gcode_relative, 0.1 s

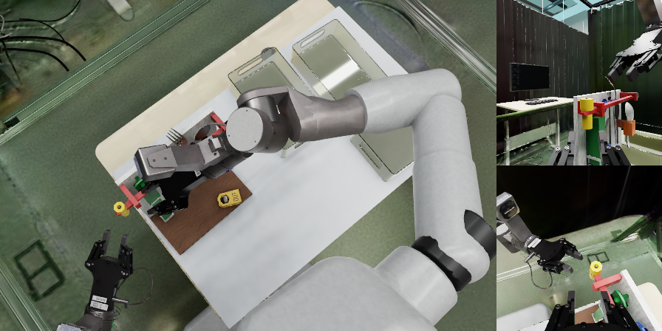R 378 35 362, 25 74 -62, 94 -33 -1, 32. L 388 135 276, 55 -76 36, -81 -58 1, 29. Camera 109 34 1206, 23 -20 -95, -64 -77 0

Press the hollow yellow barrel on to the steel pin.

T1 G91 G1 X-1.6 Y-1.7 Z1.5 A0.0 B0.0 C0.0 S32.7
T2 G91 G1 X-1.3 Y1.6 Z-0.1 A0.0 B0.0 C0.0 S29.8
